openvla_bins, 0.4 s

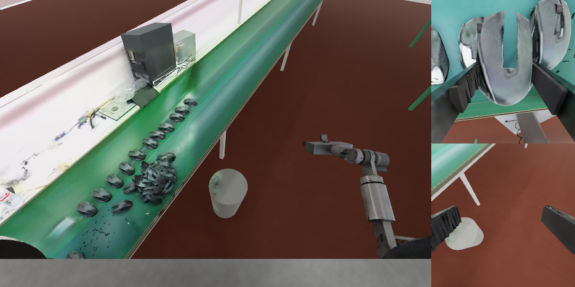R 500 1 1038, -1 -15 99, 100 0 1, 96. L -696 594 887, 6 54 84, 54 -73 42, 54. Base. Camera 1153, 1 -61 -79

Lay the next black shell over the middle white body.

128 128 128 128 128 128 252 111 141 118 128 126 130 132 128 128 129
